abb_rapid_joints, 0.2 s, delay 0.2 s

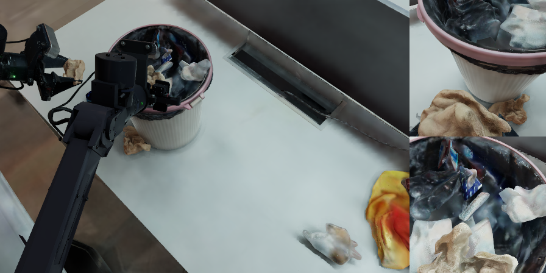R joints 34 116 129 -49 2 0, 473 16 290, 65 43 -63, 55 -83 0, 45. L joints -19 72 67 -28 -2 1, 376 188 255, 79 -24 -56, -29 -96 0, 53. Camera 269 -379 866, 32 35 -88, 74 -67 0
T_ROB_R: MoveAbsJ [33.8,115.9,128.9,-49.2,1.7,0.1], vmax, fine, tool0;
T_ROB_R: g_MoveTo 44.6;
T_ROB_L: MoveAbsJ [-19.2,71.8,66.9,-27.7,-1.9,0.5], vmax, fine, tool0;
T_ROB_L: g_MoveTo 52.8;

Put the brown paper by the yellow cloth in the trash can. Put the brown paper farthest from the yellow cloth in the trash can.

T_ROB_R: MoveAbsJ [33.9,125.4,138.0,-51.9,1.3,-0.2], vmax, fine, tool0;
T_ROB_R: g_MoveTo 5.5;
T_ROB_L: g_MoveTo 11.6;
